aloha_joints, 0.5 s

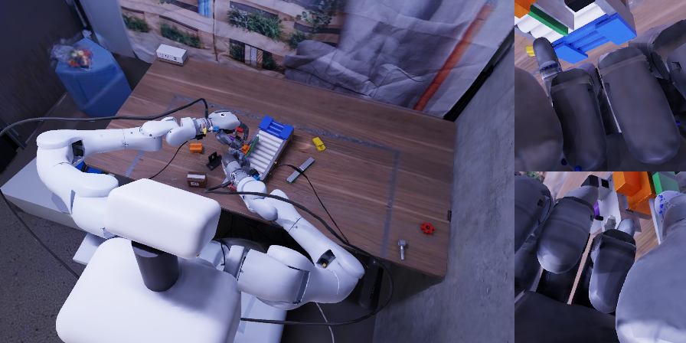R joints -33 -41 -59 -125 -127 30 23, 495 64 110, 93 -10 -36, -13 -99 -7, 24, tips -49 -147 238, -45 -178 238, -19 -135 144, 4 -133 146, 21 -137 140. L joints 3 70 80 -118 12 9 1, 536 79 148, 9 -25 -96, 97 -21 15, 26, tips -80 148 216, -79 183 216, -35 142 113, -14 142 110, 7 145 107. Camera -170 -242 1221, 48 18 -86, 34 -94 0
[0.049, 1.223, 1.398, -2.061, 0.204, 0.150, 0.024, 0.27, -0.080, 0.148, 0.216, -0.079, 0.183, 0.216, -0.035, 0.142, 0.113, -0.014, 0.142, 0.110, 0.007, 0.145, 0.107, -0.576, -0.724, -1.033, -2.190, -2.223, 0.518, 0.396, 0.25, -0.049, -0.147, 0.238, -0.045, -0.178, 0.238, -0.019, -0.135, 0.144, 0.004, -0.133, 0.146, 0.021, -0.137, 0.140]

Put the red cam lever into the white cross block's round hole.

[0.002, 1.219, 1.361, -1.970, 0.120, 0.100, -0.011, 0.31, -0.080, 0.148, 0.215, -0.079, 0.182, 0.216, -0.035, 0.142, 0.114, -0.014, 0.142, 0.110, 0.007, 0.145, 0.107, -0.577, -0.724, -1.032, -2.190, -2.222, 0.520, 0.396, 0.28, -0.048, -0.148, 0.238, -0.045, -0.178, 0.238, -0.019, -0.135, 0.144, 0.004, -0.133, 0.146, 0.021, -0.137, 0.140]
